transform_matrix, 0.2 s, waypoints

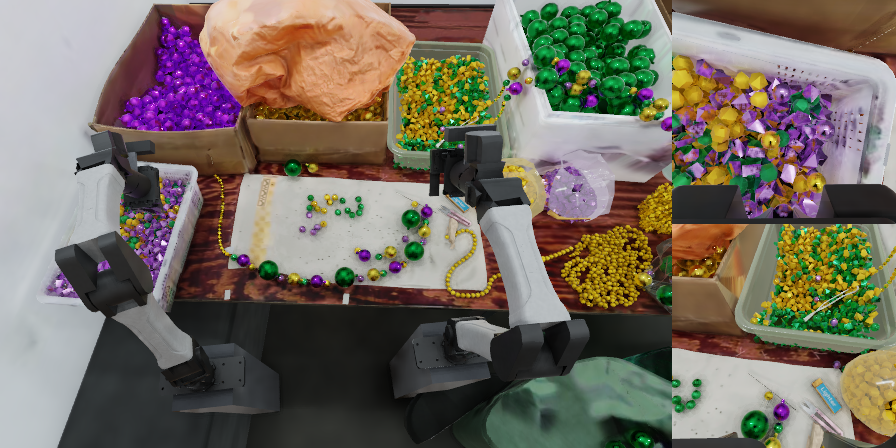R 331 -310 233, 75 -2 -66, -3 -100 1, 73. L 395 408 128, 35 0 -94, 1 -100 1, 15. Camera -124 -19 958, 46 -3 -89, -10 -100 -2
right matrix: 0.660 -0.027 0.751 0.331 -0.013 -1.000 -0.024 -0.310 0.751 0.006 -0.660 0.233; gripper: 0.073
left matrix: 0.938 0.015 0.347 0.395 0.016 -1.000 -0.002 0.408 0.347 0.008 -0.938 0.128; gripper: 0.015

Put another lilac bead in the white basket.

right matrix: 0.661 -0.026 0.750 0.331 -0.013 -1.000 -0.024 -0.310 0.750 0.006 -0.661 0.233
left matrix: 0.935 0.005 0.355 0.405 0.005 -1.000 0.001 0.409 0.355 0.001 -0.935 0.120; gripper: 0.031
